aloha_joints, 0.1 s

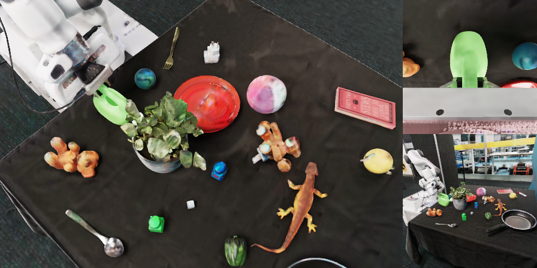R joints -15 -45 -25 -171 1 145 2, 290 -170 128, 36 9 -93, -14 99 4, 18. Camera 784 -331 758, -30 33 -89, 75 67 0
[-0.263, -0.789, -0.434, -2.988, 0.019, 2.522, 0.032, 0.23]

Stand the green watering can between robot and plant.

[-0.334, -0.774, -0.402, -3.003, -0.040, 2.448, 0.047, 0.00]
